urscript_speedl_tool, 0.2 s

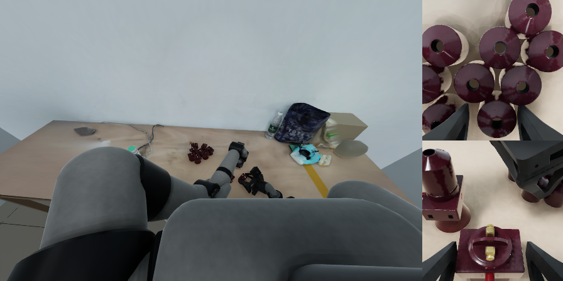R 188 660 335, -63 45 63, 70 -1 71, 56. L 152 676 448, 14 94 31, 91 1 -42, 39. Base. Camera 702, 0 72 69, 100 0 0

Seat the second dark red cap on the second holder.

speedl(in_tool([-0.025, -0.017, -0.004, 0.03, 0.63, 0.02]), a=5) # right
rq_move(98) # right
speedl(in_tool([0.027, 0.009, -0.004, -0.02, 0.05, -0.01]), a=5) # left
rq_move(145) # left
set_base([0.000, 0.000, 0.00])
